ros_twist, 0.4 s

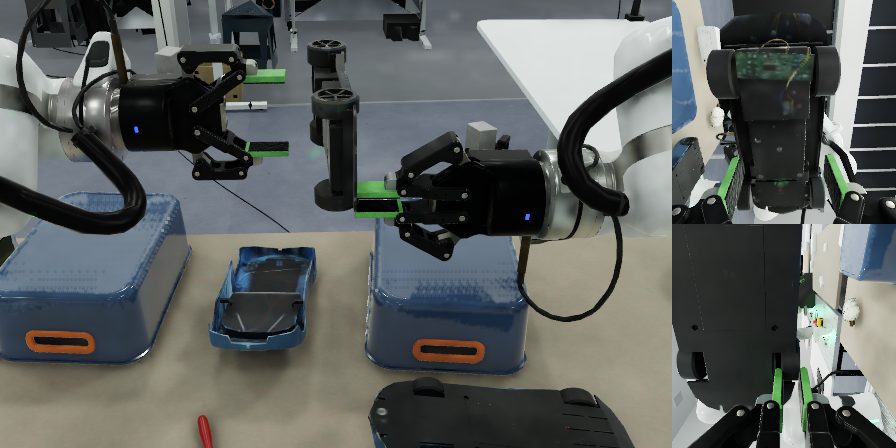R 478 -20 257, 2 100 -1, -1 -1 -100, 17. L 574 62 309, -1 -100 0, 0 0 100, 76. Camera -85 34 571, 86 -3 -52, -4 -100 0

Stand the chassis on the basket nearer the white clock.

right_twist: {linear: {x: 0.000, y: 0.000, z: 0.001}, angular: {x: 0.00, y: 0.00, z: 0.00}}
right_gripper: {position: 0.000}
left_twist: {linear: {x: -0.001, y: -0.052, z: -0.008}, angular: {x: -0.04, y: 0.01, z: 0.07}}
left_gripper: {position: 0.076}
